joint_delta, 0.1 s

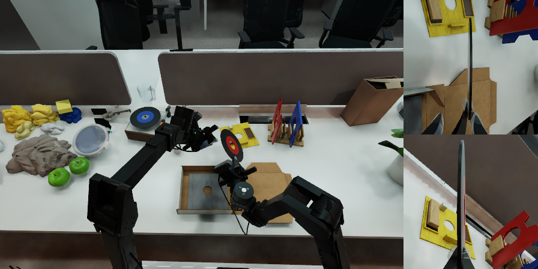R joints 48 124 48 75 50 -45, 407 -34 125, 100 0 -1, 0 -73 68, 3. L joints -21 104 91 -33 27 -40, 435 56 204, 39 -65 -66, 1 -71 70, 22. Camera -66 76 819, 66 3 -75, 2 -100 -2

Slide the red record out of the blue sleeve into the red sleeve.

R507510516494502485497 L500500500500500500501
